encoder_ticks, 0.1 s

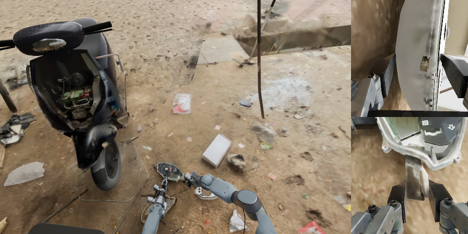R joints -4 83 -87 36 75 -5 -17, 601 54 62, 32 53 -79, 86 -51 0, 24. L joints 43 -74 11 -34 -123 2 28, 633 188 63, 92 -24 -30, 29 -8 95, 55. Camera 107 134 1439, 65 -2 -76, -3 -100 0
2006,2995,1057,2453,2901,1986,1850,24,2533,1207,2177,1661,652,2069,2370,55

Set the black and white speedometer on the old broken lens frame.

2006,2996,1057,2451,2901,1988,1848,0,2530,1205,2176,1664,651,2071,2378,18
